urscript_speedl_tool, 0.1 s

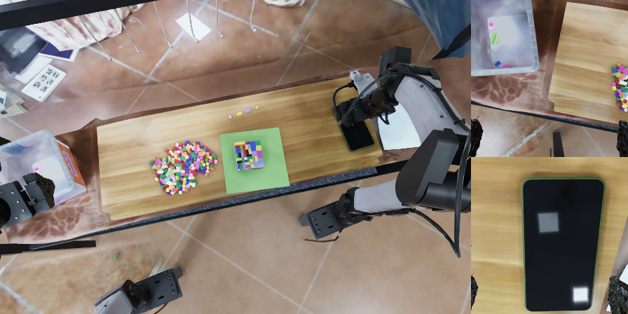R 362 729 339, -1 99 13, 96 -2 28, 94. L -399 500 70, -17 88 44, 93 -1 37, 94. Camera 811, 0 96 28, 100 0 0

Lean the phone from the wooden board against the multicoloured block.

speedl(in_tool([-0.007, 0.009, 0.086, 0.05, -0.16, 0.03]), a=5) # right
rq_move(0) # right
speedl(in_tool([0.000, 0.000, 0.000, 0.00, 0.00, 0.00]), a=5) # left
rq_move(0) # left
